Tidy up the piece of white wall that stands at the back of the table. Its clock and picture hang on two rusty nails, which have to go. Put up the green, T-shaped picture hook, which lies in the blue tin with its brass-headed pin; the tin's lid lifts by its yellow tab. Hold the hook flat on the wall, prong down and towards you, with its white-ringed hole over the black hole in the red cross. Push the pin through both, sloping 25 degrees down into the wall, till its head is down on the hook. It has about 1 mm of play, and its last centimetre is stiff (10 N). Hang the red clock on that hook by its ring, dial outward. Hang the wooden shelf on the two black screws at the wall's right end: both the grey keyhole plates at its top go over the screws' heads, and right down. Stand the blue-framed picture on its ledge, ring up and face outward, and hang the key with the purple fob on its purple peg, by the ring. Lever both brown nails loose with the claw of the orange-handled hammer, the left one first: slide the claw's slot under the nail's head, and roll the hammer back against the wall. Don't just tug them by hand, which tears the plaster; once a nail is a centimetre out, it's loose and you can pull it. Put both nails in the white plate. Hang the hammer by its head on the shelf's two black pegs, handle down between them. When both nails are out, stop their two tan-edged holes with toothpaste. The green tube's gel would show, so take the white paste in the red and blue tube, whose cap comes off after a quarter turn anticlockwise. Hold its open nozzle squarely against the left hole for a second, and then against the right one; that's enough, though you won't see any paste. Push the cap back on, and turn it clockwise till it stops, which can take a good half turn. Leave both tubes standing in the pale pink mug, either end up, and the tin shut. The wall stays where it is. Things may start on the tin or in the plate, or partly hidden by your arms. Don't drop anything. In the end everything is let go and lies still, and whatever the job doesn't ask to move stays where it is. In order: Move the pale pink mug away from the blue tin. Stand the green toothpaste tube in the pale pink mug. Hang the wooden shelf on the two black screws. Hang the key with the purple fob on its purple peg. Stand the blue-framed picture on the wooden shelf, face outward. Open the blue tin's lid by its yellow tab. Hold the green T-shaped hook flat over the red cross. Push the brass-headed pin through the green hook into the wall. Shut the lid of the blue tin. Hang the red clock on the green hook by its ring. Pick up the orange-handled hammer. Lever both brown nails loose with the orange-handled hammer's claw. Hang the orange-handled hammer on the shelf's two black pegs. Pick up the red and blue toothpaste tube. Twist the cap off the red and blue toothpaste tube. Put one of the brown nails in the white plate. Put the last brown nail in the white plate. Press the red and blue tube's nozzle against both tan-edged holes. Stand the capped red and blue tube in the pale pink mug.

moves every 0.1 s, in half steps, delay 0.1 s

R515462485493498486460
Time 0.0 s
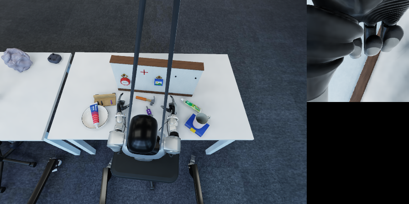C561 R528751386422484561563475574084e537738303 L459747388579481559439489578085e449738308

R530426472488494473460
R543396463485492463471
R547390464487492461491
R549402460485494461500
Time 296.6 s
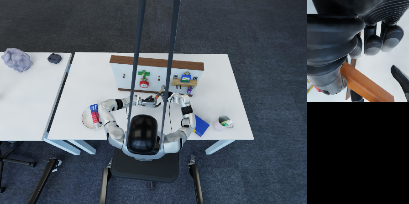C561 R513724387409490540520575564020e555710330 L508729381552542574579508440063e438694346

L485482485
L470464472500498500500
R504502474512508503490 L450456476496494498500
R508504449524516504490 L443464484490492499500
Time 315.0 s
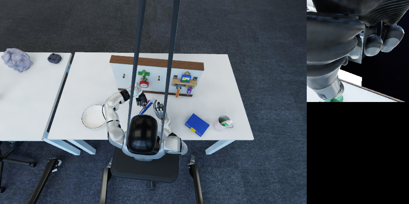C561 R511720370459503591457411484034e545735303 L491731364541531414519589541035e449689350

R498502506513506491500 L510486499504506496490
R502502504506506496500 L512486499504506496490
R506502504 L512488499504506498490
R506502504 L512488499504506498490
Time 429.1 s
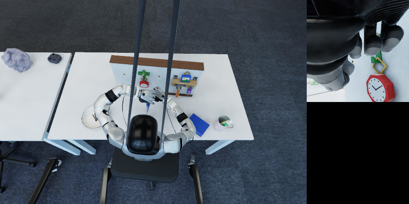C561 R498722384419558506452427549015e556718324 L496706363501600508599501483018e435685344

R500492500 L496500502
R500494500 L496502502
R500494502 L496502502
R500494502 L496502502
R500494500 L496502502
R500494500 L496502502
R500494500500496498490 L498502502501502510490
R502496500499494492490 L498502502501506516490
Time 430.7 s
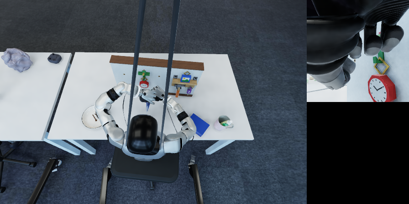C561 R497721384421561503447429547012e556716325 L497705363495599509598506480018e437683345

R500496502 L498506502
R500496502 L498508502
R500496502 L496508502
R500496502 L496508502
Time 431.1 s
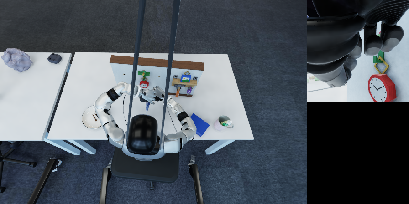C561 R498721384421561503447429547010e556716325 L497705363495599509598507480018e437683345

R500496502 L496508502
R500496502500502502526 L498508502
R500498502500502502526 L498508502
R500498502500500502517 L496508502
R502510500
R502512498 L504500498
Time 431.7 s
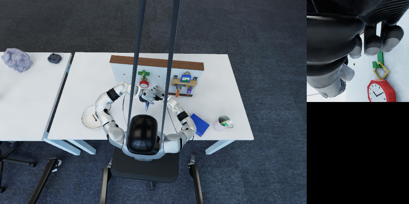C561 R497719384420559505449427545029e556716325 L496706363492599509598509482018e437683345

R502514498 L504500498
R502512498 L504500498
R502512498 L504500498
R502512498 L504500498
R502510504502508500500 L504500498499498488490
R505506508508514503500 L502500498498494480490
R503502510510516505500 L502498498498492480490
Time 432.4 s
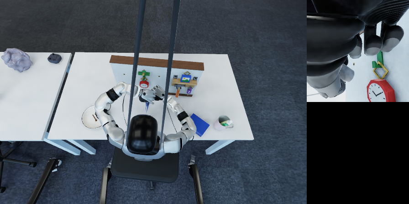C561 R498720385419558508451426545029e556717325 L495707364497600507599504485018e435685345

R502502506507514512500 L504496496500492478490
R502504504503514516500 L504496496500490474490
R500506500502514520500 L502496494500490468490
R500504500502514522500 L504492496499488466490
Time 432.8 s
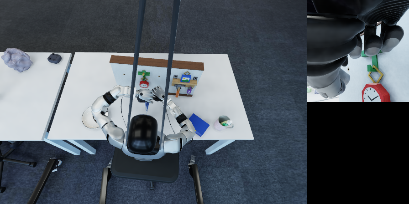C561 R498719386415550517462420546029e555720323 L494708364510599506599491493018e431688342

R500504500501508514500 L506490496500494478490
R498504498500502506500 L510490495503500488490
R496508496 L510490495504504494490
R496510496 L508492493502504496490
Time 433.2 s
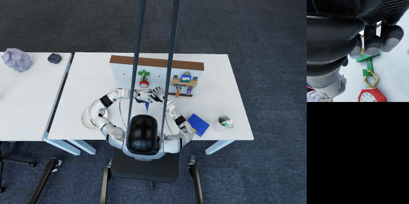C561 R499718386413543522470416546029e554722321 L494707364518598507598483497018e428691340

R494512494 L508494493
R494514494 L508494493
R494514494 L508494493
R494514494 L508494493
R494514494 L508494493
R494514494 L508494493
R494512494 L506494494
R496512496 L506494496
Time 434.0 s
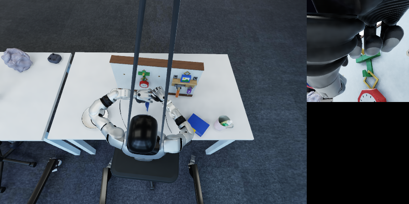C561 R499719386413543522470416546029e554722321 L495707364518598507598482497018e428691340

R496510496 L504494496
R496508498 L504494498
R498506498 L502496498
R498506498 L502496498
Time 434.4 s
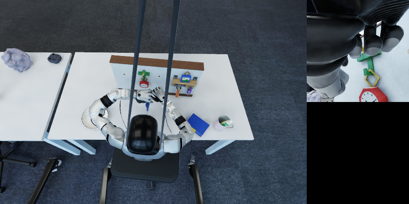C561 R498719386413544521469417546029e554722321 L495707364519598507598482496018e428691340

R498506498 L502496498
R498506498 L502496498
R498506498 L502496498
R500504498 L502496498
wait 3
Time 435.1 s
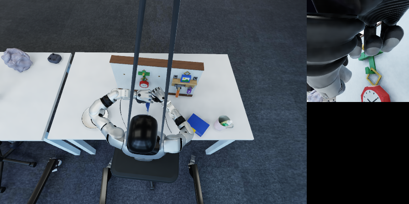C561 R498720385412544520469417546029e554722321 L495707363520598507598481495018e428691340

R502502502
R504502504
R504502504500502500469
R504502502500502500469
R504500504500502500487 L498504502
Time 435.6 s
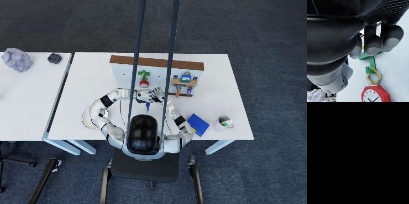C561 R498720385412544520469417546016e554722321 L496706363520598507598480495018e428690340

R504500504500502500487 L498504502
R502500504500502500487 L498502502
R504500504 L498504500
R504500504
R504500504
R504500504
R504500504
R504500504
R504500502 L498504502
hold
R502500502500500494490 L500502500501504508490
R502498502499496488490 L500502500501508514490
R500500502499496488490 L498502500501506514490
R500504498497496492490 L498504496499504508490
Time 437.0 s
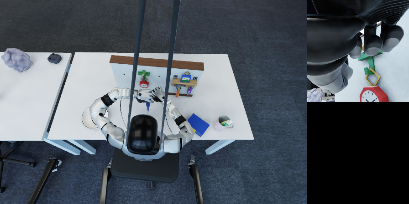C561 R498719386414547519465418546016e554722322 L496706364516598508598484492018e429690341

R500504498 L498504496
hold
hold
hold
L498502498500500502527
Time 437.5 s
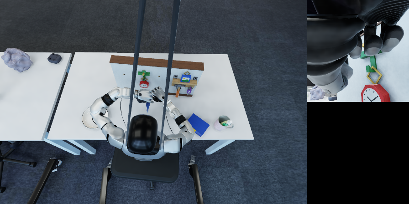C561 R498720385414548518464419546016e554721322 L496706363515599507599485492018e430689341

L500502500500500502527
L500500500500500502520
R498496500 L502498500500500498505
R498496500
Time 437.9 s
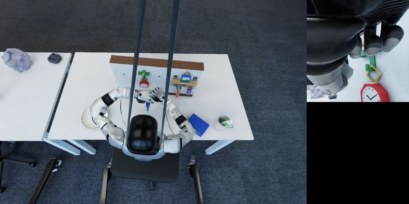C561 R498720385415549518463420547016e555721322 L495707363513599507599488492038e430689341

R498496500
R498496500
hold
hold
L489476511
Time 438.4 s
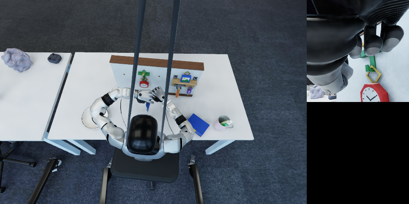C561 R498720385415549518463419547016e555721322 L495706363514599507599487492038e430688341

L476452522
L460436523
L451434518
L463454509
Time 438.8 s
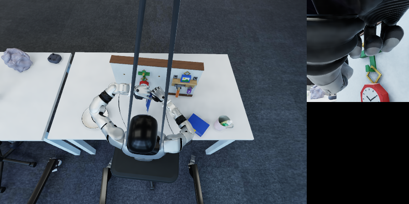C561 R498720385415549518463419546016e555721322 L490697367514599508599487493038e430684341

R508460503499504516490 L456452505
R518424505496508532490 L444446504
R531394506495510544490 L428430503
R539390507496510546490 L426428502
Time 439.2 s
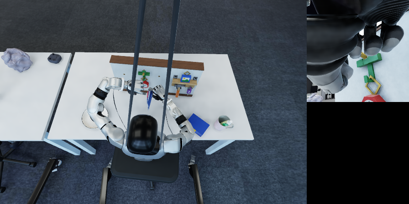C561 R500710386409536520477416549016e555721322 L481687368514599509599487493038e429679339

R541402507495510542490 L452456502
R540412505497508538490 L478484502
R532430502498506530490 L494504500
R534432499498504532490e490508503
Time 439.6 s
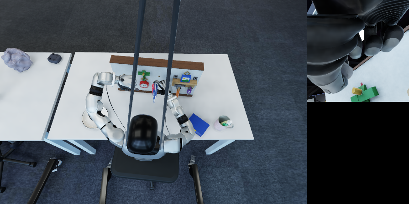C561 R507695388404514525501414551016e555721322 L475681368515599508599486492038e430675338

R536430497499502534490e488508503
R534438497500502530490
R540442497500502528490
R540436495500502532490
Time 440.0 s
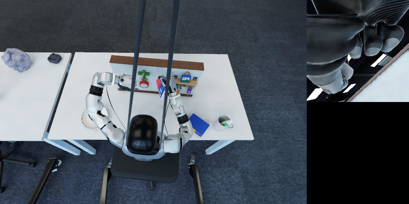C561 R513684388404496527518416552016e554721323 L475681368514599508599486492039e430675338

R536444493500500528490
R538444493500500530490 Le503510508
R541442491501498534490 Le503512508
R535450491502498528490 L502496500
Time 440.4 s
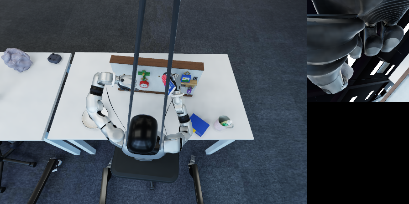C561 R520674387407477528535421551016e553721324 L474682369514599507599487493039e430675339

R539452489502496530490 L502494498
R543448489502496532490
R535458489502496528490
R539458487504496528490
